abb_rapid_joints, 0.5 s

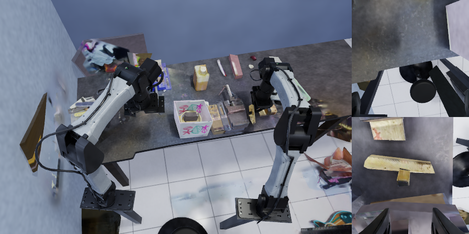R joints 1 123 111 -77 1 85, 421 -302 107, 2 -2 -100, -99 -11 -2, 40. L joints -27 97 102 -87 0 -34, 288 164 220, 11 -6 -99, 11 -99 7, 98. Camera -142 26 927, 51 3 -86, 7 -100 0
T_ROB_R: MoveAbsJ [1.5,122.8,111.4,-77.1,1.2,85.2], vmax, fine, tool0;
T_ROB_R: g_MoveTo 40.0;
T_ROB_L: MoveAbsJ [-27.1,97.2,102.0,-87.5,-0.3,-33.9], vmax, fine, tool0;
T_ROB_L: g_MoveTo 97.7;

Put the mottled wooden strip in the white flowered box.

T_ROB_R: MoveAbsJ [2.5,127.6,115.9,-78.8,2.9,92.2], vmax, fine, tool0;
T_ROB_R: g_MoveTo 39.6;
T_ROB_L: g_MoveTo 98.2;
